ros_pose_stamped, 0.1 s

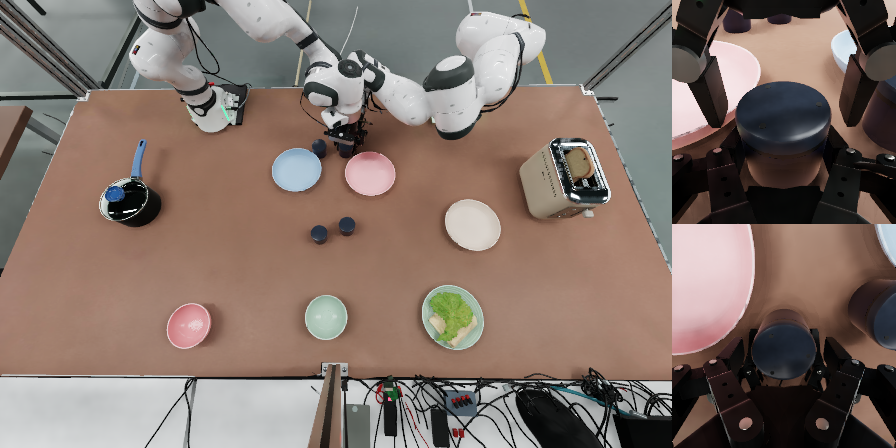R 172 52 50, 0 -1 -100, -29 -96 1, 79. L 172 51 22, 89 -27 -37, -29 -96 0, 60. Camera 822 24 940, -33 -1 -94, 0 100 -1
right_pose: {position: {x: 0.1717, y: 0.0517, z: 0.0497}, orientation: {x: 0.989, y: -0.145, z: 0.002, w: 0.006}}
right_gripper: {position: 0.0794}
left_pose: {position: {x: 0.1720, y: 0.0513, z: 0.0215}, orientation: {x: 0.818, y: -0.120, z: 0.556, w: 0.082}}
left_gripper: {position: 0.0599}

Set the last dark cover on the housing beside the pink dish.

right_pose: {position: {x: 0.1698, y: 0.0516, z: 0.0712}, orientation: {x: 0.989, y: -0.146, z: 0.002, w: 0.007}}
right_gripper: {position: 0.0790}
left_pose: {position: {x: 0.1720, y: 0.0513, z: 0.0216}, orientation: {x: 0.818, y: -0.120, z: 0.556, w: 0.083}}
left_gripper: {position: 0.0447}
